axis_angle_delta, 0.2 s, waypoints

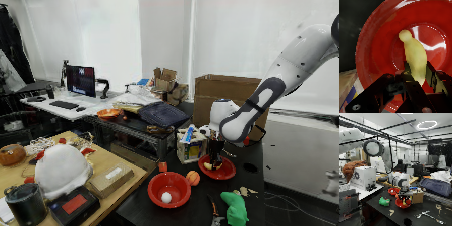R 641 -63 36, 0 1 -100, -78 63 0, 26. Camera 333 520 563, 69 -63 -36, -67 -74 1

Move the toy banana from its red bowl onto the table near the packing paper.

position: -0.9 -0.8 5.9; rotation: -0.47 0.76 0.45 0.7; gripper: 0.0
